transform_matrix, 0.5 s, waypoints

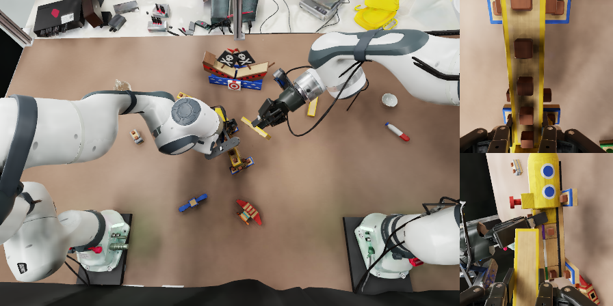R 346 -63 238, -45 77 -45, -1 -51 -86, 31. L 350 55 148, 23 -21 -95, -39 88 -29, 32. Camera 10 0 946, 31 4 -95, 1 -100 -4
right matrix: 0.891 -0.012 -0.453 0.346 0.384 -0.512 0.768 -0.063 -0.241 -0.859 -0.452 0.238; gripper: 0.031
left matrix: -0.892 -0.388 0.232 0.350 -0.436 0.876 -0.207 0.055 -0.123 -0.286 -0.950 0.148; gripper: 0.032

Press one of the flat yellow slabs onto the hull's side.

right matrix: 0.894 0.016 -0.449 0.343 0.394 -0.506 0.767 -0.063 -0.215 -0.862 -0.459 0.235; gripper: 0.000
left matrix: -0.706 -0.680 0.198 0.344 -0.701 0.631 -0.333 0.042 0.102 -0.374 -0.922 0.201; gripper: 0.000
